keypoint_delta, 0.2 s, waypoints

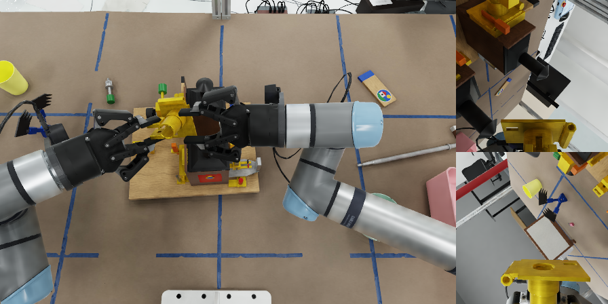R -70 481 226, -99 15 6, 9 79 -61, 53. L -128 489 225, 82 23 52, -18 -76 62, 32. Camera 796, 1 94 35, 100 -1 0

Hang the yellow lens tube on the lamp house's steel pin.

R529494500499497502500504496 L498502500506531476491485518
